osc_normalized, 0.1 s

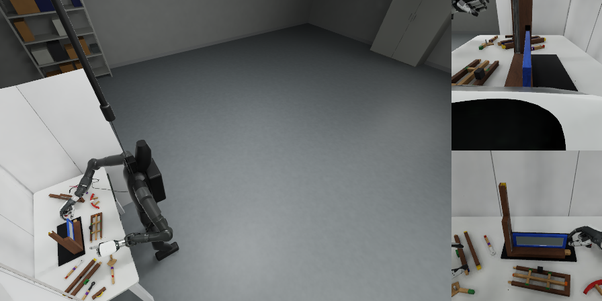R 570 -131 76, 3 97 -25, 100 -3 1, 20, tips -58 132 172, -53 175 166, -41 122 106, -58 127 97, -85 124 93. L 404 264 170, 66 -61 -44, 69 26 67, 54, tips -5 114 189, -5 189 182, 5 124 115, 24 130 113, 45 130 116. Camera -29 1224 1692, -37 -59 -72, -84 53 0

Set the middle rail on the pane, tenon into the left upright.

[-0.001, -0.020, 0.003, 0.000, 0.000, 0.000, 0.45, 0.000, 0.000, 0.000, 0.000, 0.000, 0.000, 0.000, 0.000, 0.000, 0.000, 0.000, 0.000, 0.000, 0.000, 0.000, 0.000, 0.000, 0.000, 0.000, 0.000, 0.000, -0.10, 0.000, 0.000, 0.000, 0.000, 0.000, 0.000, 0.000, 0.000, 0.000, 0.000, 0.000, 0.000, 0.000, 0.000, 0.000]
